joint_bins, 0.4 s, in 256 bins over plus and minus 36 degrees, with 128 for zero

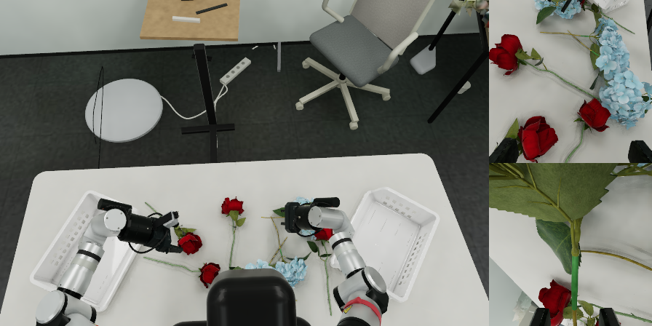R joints -50 -37 25 -54 -78 52 -6, 480 -184 102, 31 50 -81, -94 4 -33, 37. L joints -44 62 -26 -80 112 73 155, 378 207 247, -2 -74 -68, -95 -21 25, 89. Camera 44 -10 1417, 46 -2 -89, -4 -100 0

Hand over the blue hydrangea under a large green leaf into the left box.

123 134 128 141 127 126 120 102 128 128 128 128 128 128 128 255
